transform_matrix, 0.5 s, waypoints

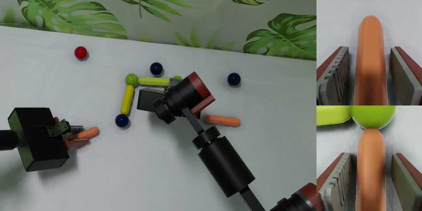R 529 -43 18, 53 -6 -85, -12 -99 0, 32. L 414 183 17, 37 -65 -67, -87 -50 1, 31. Camera 55 -34 932, 44 3 -90, 6 -100 0
right matrix: 0.841 -0.117 0.528 0.529 -0.098 -0.993 -0.063 -0.043 0.531 0.001 -0.847 0.018; gripper: 0.032
left matrix: 0.337 -0.867 0.368 0.414 -0.576 -0.499 -0.648 0.183 0.745 0.006 -0.667 0.017; gripper: 0.031

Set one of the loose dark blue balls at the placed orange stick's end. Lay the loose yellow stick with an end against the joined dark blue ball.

right matrix: 0.847 -0.119 0.518 0.529 -0.101 -0.993 -0.063 -0.045 0.522 0.001 -0.853 0.035; gripper: 0.031
left matrix: 0.338 -0.866 0.368 0.414 -0.574 -0.500 -0.648 0.181 0.746 0.008 -0.666 0.038
